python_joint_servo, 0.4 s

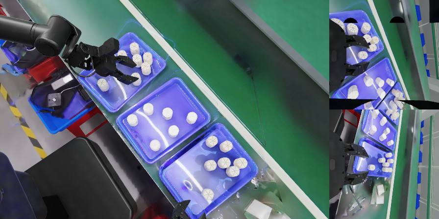R joints -17 -111 51 -138 -97 3 -19, 403 -344 154, 65 17 -74, 26 -97 0, 56. L joints -61 70 -73 -113 91 37 23, 520 212 104, 58 -27 -77, -42 -91 -1, 56. Camera 374 -209 1021, 16 23 -96, 82 -58 0
right.servo_j([-0.298, -1.945, 0.885, -2.410, -1.687, 0.044, -0.338])
right.gripper.move(0.056)
left.servo_j([-1.059, 1.213, -1.272, -1.972, 1.584, 0.652, 0.408])
left.gripper.move(0.056)

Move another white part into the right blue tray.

left.servo_j([-1.037, 1.204, -1.283, -1.961, 1.561, 0.624, 0.405])
